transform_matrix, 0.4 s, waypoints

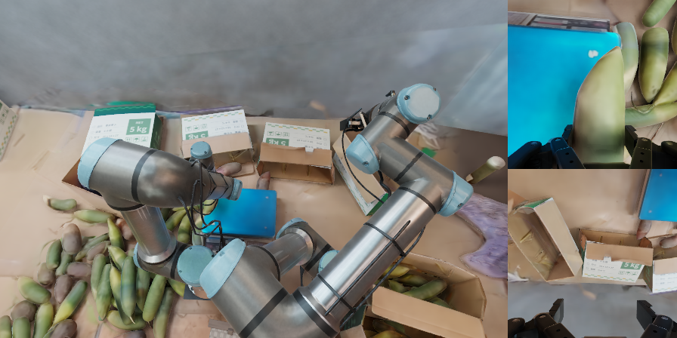R 377 -267 629, 50 1 -86, -2 100 0, 88. L 361 249 165, -9 0 -100, -3 100 0, 65. Camera -160 30 1272, 51 3 -86, 4 -100 -1
right matrix: -0.863 -0.021 0.504 0.377 -0.019 1.000 0.008 -0.267 -0.504 -0.003 -0.864 0.629; gripper: 0.088
left matrix: -0.995 -0.034 -0.093 0.361 -0.034 0.999 -0.001 0.249 0.093 0.002 -0.996 0.165; gripper: 0.065

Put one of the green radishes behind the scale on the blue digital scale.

left matrix: -0.996 0.002 -0.093 0.318 0.002 1.000 0.002 0.237 0.093 0.002 -0.996 0.159; gripper: 0.024
